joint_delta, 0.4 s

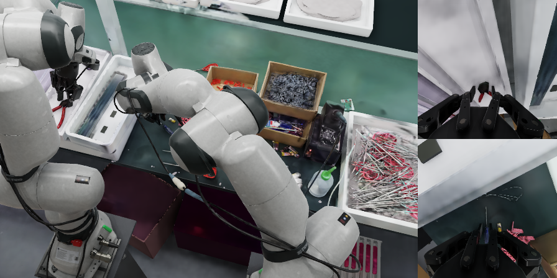R joints 60 49 -13 -85 12 130 -19, 457 228 36, -2 -4 -100, 88 -48 0, 23. L joints 12 20 12 -123 18 121 32, 399 562 107, -43 17 -89, -36 -93 0, 47. Camera -240 -148 1151, 51 14 -85, 26 -96 0

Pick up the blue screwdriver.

R492543508545498494489499 L500499500499500500500499
